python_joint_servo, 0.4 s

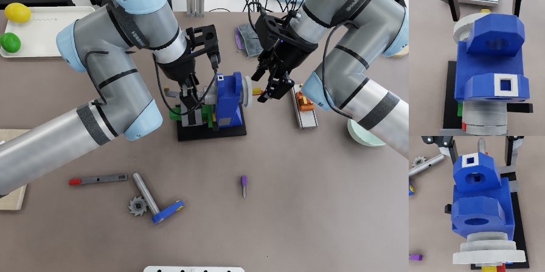R joints 53 -51 77 -73 150 324, 558 -165 177, -24 40 -88, 97 9 -22, 73. L joints -42 -144 -76 -105 -129 14, 540 -6 177, -8 -31 -95, -99 -11 12, 72. Camera 211 -16 774, 34 -2 -94, 0 -100 1
right.servo_j([0.930, -0.888, 1.352, -1.281, 2.622, 5.652])
right.gripper.move(0.073)
left.servo_j([-0.731, -2.521, -1.318, -1.841, -2.253, 0.243])
left.gripper.move(0.072)

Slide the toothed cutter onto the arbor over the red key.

right.servo_j([0.932, -0.888, 1.352, -1.281, 2.622, 5.652])
right.gripper.move(0.072)
left.servo_j([-0.732, -2.387, -1.584, -1.784, -2.229, 0.170])
